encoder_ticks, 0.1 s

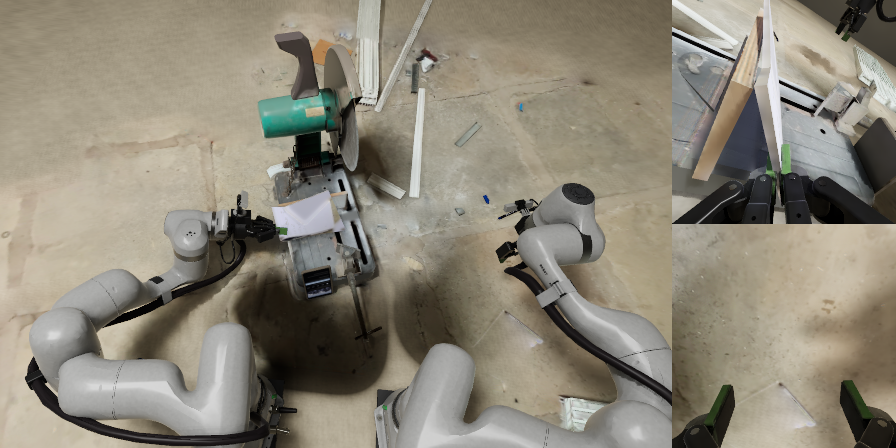R joints 68 -72 -85 -123 -73 96 -6, 444 -513 166, 0 0 -100, 32 -95 0, 91. L joints 98 80 -68 -131 5 133 80, 493 193 119, 16 -96 -25, -83 -26 50, 7. Camera -87 -2 1233, 48 2 -87, 8 -100 2
2824,1224,1075,646,1222,3140,1985,91,3164,2958,1277,561,2101,3566,2954,7

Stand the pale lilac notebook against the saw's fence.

2824,1224,1075,646,1222,3140,1985,91,3168,2958,1278,556,2100,3569,2956,2
